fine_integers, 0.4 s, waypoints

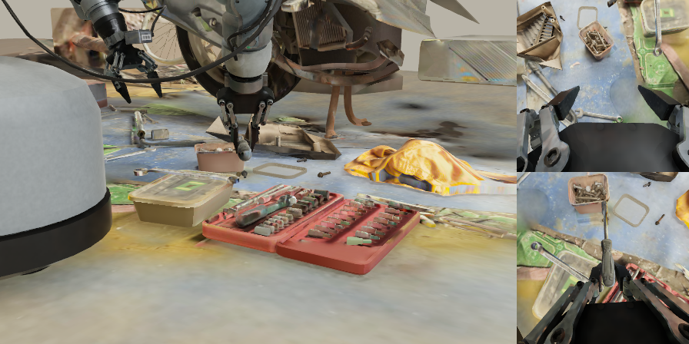R 306 -116 92, 22 36 -91, 85 -52 0, 23. L 281 213 140, 20 -46 -87, -91 -41 0, 100. Camera -250 -919 313, 57 78 -26, 81 -59 0
30609,-11604,9171,-25076,-14079,-5507,2340,28103,21276,14049,23459,-15075,6257,10028

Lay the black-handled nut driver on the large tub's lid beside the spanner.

24884,-13026,9421,-20923,-18798,-4628,0,28083,21261,14051,23452,-15074,6259,10114
